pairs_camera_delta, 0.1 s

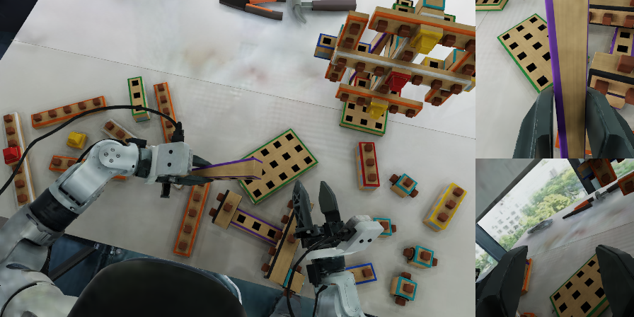R 120 47 565, -15 -94 31, 79 8 61, 56. L -55 26 633, 86 16 48, -6 98 -21, 21. Camera 687, 0 -38 -92

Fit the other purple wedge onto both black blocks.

R: position x=-33 y=-2 z=+7 rotation rx=+1.0 ry=-6.2 rz=+2.0 grip=-1 | L: position x=+32 y=-23 z=-4 rotation rx=+1.9 ry=+4.1 rz=-3.3 grip=-21
